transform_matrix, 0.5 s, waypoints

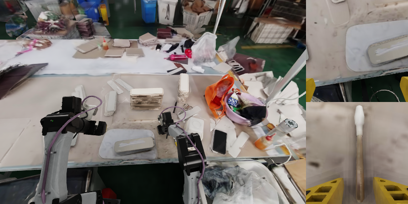R 481 -87 14, 48 20 -85, 39 -92 0, 34. L 281 270 304, 48 -1 -88, -2 -100 0, 94. Camera -56 -38 879, 68 3 -73, 7 -100 2
right matrix: 0.787 0.387 0.481 0.481 0.333 -0.922 0.199 -0.087 0.520 0.004 -0.854 0.014; gripper: 0.034
left matrix: 0.877 -0.019 0.480 0.281 -0.018 -1.000 -0.007 0.270 0.480 -0.002 -0.877 0.304; gripper: 0.094

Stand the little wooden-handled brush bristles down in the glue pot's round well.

right matrix: 0.790 0.375 0.485 0.487 0.319 -0.927 0.196 -0.086 0.523 0.000 -0.852 0.005; gripper: 0.000
